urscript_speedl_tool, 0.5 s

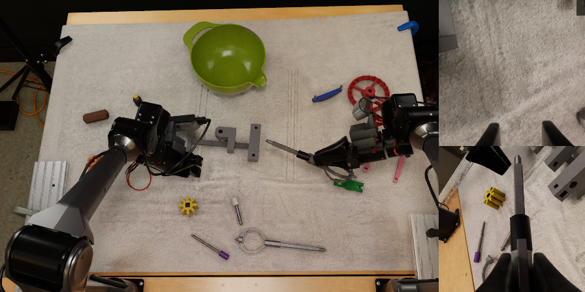R 153 835 301, -91 41 -4, 30 72 63, 14. L -125 915 302, 46 89 -5, 87 -46 -16, 26. Camera 968, -6 93 37, 100 7 0

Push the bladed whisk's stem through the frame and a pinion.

speedl(in_tool([0.000, 0.000, 0.000, 0.00, 0.00, 0.00]), a=5) # right
rq_move(255) # right
speedl(in_tool([-0.028, -0.039, -0.013, -0.07, -0.15, -0.69]), a=5) # left
rq_move(189) # left
